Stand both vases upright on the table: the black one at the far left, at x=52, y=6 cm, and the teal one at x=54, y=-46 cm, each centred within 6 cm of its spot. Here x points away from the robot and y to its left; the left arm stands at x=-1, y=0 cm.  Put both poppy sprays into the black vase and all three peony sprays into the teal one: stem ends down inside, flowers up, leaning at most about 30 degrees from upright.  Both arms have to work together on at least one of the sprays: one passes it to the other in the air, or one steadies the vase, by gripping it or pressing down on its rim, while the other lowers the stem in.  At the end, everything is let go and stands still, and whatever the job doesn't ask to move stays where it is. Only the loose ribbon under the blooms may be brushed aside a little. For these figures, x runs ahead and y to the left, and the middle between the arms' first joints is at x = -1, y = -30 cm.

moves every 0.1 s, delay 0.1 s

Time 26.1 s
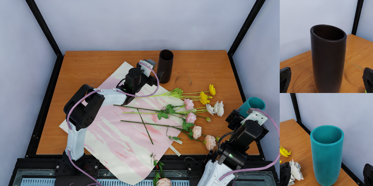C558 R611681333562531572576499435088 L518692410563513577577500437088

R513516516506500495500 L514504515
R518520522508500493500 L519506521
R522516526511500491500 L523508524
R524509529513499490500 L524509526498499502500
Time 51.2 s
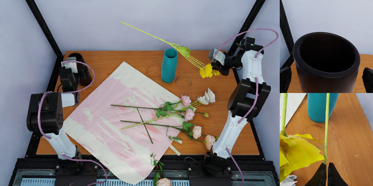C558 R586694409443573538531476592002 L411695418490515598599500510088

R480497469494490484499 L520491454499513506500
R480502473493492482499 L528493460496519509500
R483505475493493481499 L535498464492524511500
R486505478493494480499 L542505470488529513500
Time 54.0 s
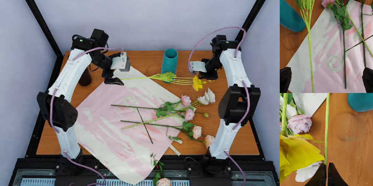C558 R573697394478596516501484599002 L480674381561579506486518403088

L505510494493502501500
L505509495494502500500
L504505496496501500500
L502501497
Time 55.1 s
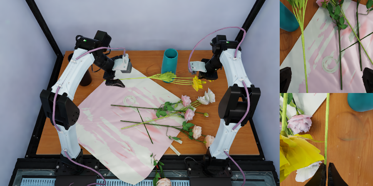C558 R573697394478596516501484599002 L481677380560580500484512402088

hold
hold
hold
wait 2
L502500502500500501460
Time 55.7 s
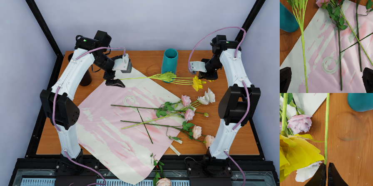C558 R573697394478596516501484599002 L481677380560580500484512402088

L504502506500500502460
L510505514501499504463
L515510523501498507487
L521522533500497511493
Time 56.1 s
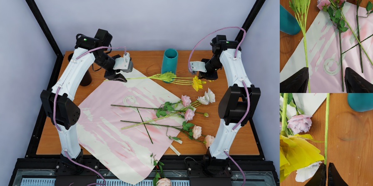C558 R573697394478596516501484599002 L483674381561579501483515403040

L522531539499496514500
L521537536499496515500
L518540530499495514500
L511539520498495512500
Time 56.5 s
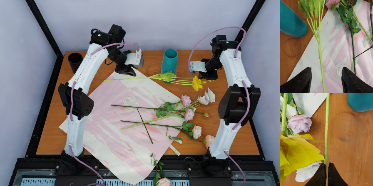C558 R573697394478596516501484599002 L493679391556583502481515403036

L508536515499495510500
L503528512500496508500
L502524512502496506500
L500522512501497505500
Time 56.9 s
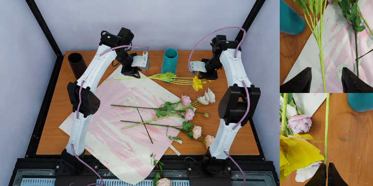C558 R573697394478596516501484599002 L498686392551586501482512402036

L498520511501497505500
L498510511503498503500
L497510511503498503500
L497510510502498503500
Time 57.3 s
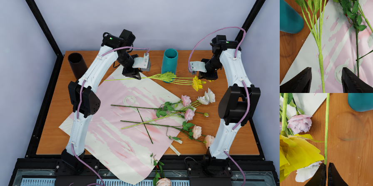C558 R573697394478596516501484599002 L498689393550587501482511402036

L497510509502498504500
L497509508502498503500
L497509507501498503500
L498508504
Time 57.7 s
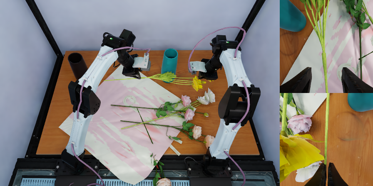C558 R573697394478596516501484599002 L497690394548588503483513402036

L499504502
L500503501
L500503500
L500502500
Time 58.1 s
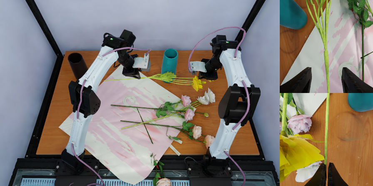C558 R573697394478596516501484599002 L497691395547588504484513402036

hold
hold
L501498499
L500498499
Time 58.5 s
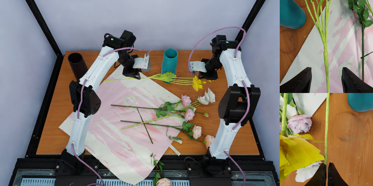C558 R573697394478596516501484599002 L497692395547588504484512402036

L500498499
L500498499
L500498499
L501500499
L502501500
L504506500
L506511501500500501500
L509517502
L512520503501499502500
L512522503
L510522504
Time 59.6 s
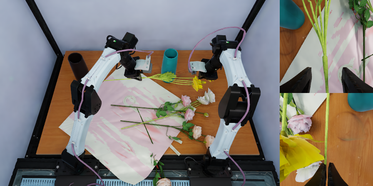C558 R573697394478596516501484599002 L500696395545589503484511402036

L508516505
L505512506
L504507505
L502507503
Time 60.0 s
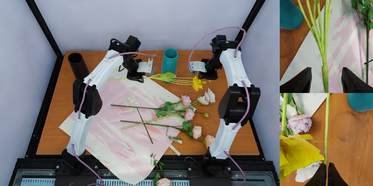C558 R573697394478596516501484599002 L501699396545589504485512402036

L502505502
L501506501
L501506501
L501506501
L501505500
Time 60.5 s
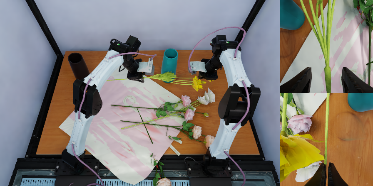C558 R573697394478596516501484599002 L502700396545589505485513402036

L501504500
L500503500
hold
hold
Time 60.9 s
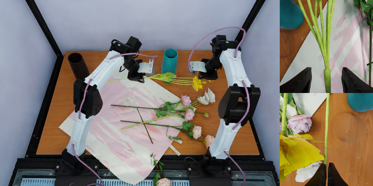C558 R573697394478596516501484599002 L502701396545589504485512402036

hold
hold
L500499500500499501464
L500499500500499501464
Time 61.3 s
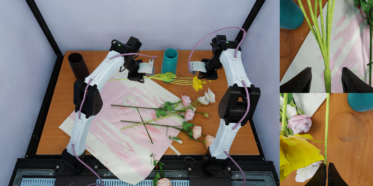C558 R573697394478596516501484599002 L502701396545589504485512402020

L500499500500500501481
hold
hold
hold
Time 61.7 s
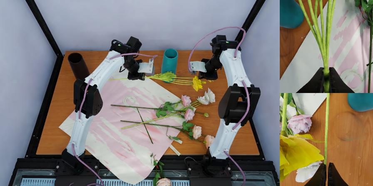C558 R573697394478596516501484599002 L502701396544590505487512402004

hold
hold
hold
hold
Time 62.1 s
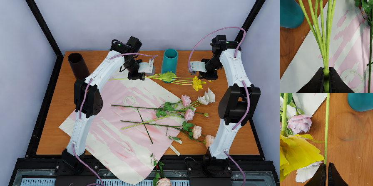C558 R573697394478596516501484599002 L502701397544590504487511402004

R500500500500500500525
R500500500500500500525
R500500500500500500520
hold
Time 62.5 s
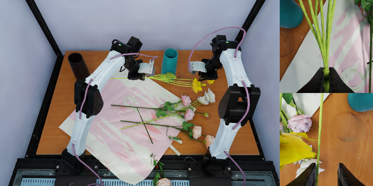C558 R573697394478596516501484599025 L502701396543590505484512402004

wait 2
R500498500
R501495500
R503488498500501502500
R506480497501502503500
R508471494502503505500
